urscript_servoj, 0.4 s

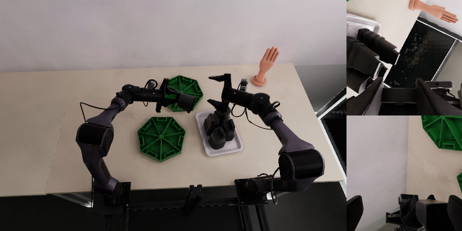R joints 9 85 -55 79 38 17, 368 -124 291, 61 69 -40, -54 -1 -84, 97. L joints -17 104 -72 -77 55 -5, 376 27 231, 21 -90 -40, 44 -28 85, 39. Camera -178 41 1010, 50 0 -86, -1 -100 -1
servoj([0.1497, 1.4790, -0.9597, 1.3843, 0.6592, 0.2998]) # right
rq_move(7) # right
servoj([-0.3005, 1.8101, -1.2617, -1.3452, 0.9517, -0.0806]) # left
rq_move(155) # left

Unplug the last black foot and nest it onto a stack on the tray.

servoj([0.0626, 1.3945, -0.9428, 1.2883, 0.5361, 0.2822]) # right
rq_move(6) # right
servoj([-0.4401, 1.8063, -1.3821, -1.1079, 0.8645, -0.0490]) # left
rq_move(185) # left
